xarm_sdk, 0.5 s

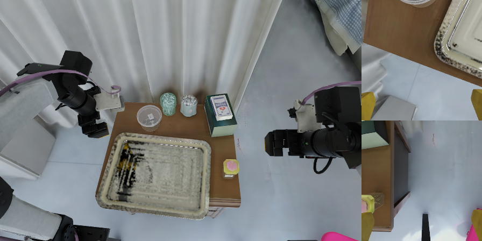R 270 -284 196, 41 4 -91, 10 -100 -1, 94. L 343 271 143, 22 -13 -97, -91 -38 -16, 93. Camera 5 -13 697, 53 5 -85, 9 -100 0
right.set_servo_cartesian([269.5, -284.4, 195.5, -179.7, -24.2, 5.3])
right.set_gripper_position(846)
left.set_servo_cartesian([343.1, 270.7, 142.9, -170.8, -11.6, -69.4])
left.set_gripper_position(838)

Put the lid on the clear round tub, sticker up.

right.set_servo_cartesian([269.5, -284.4, 195.4, -179.7, -24.2, 5.3])
left.set_servo_cartesian([344.2, 268.4, 149.1, -169.3, -12.6, -70.9])
left.set_gripper_position(850)
